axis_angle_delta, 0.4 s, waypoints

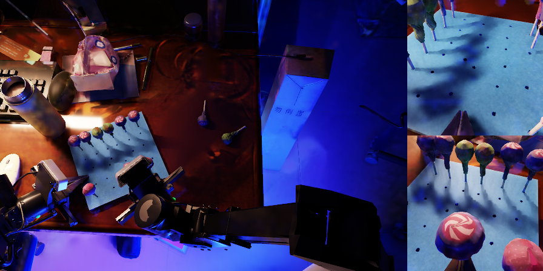R 429 15 49, 89 15 -44, 18 -98 1, 3. L 498 123 17, 17 -91 -38, -98 -19 0, 0. Camera 158 -3 766, 36 -21 -91, -51 -86 0

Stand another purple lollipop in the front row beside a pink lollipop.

right position: -0.2 0.2 -1.0; rotation: 0.11 -0.19 0.98 1.3; gripper: 0.0
left position: -0.3 0.0 -0.5; rotation: 0.42 0.89 0.16 1.6
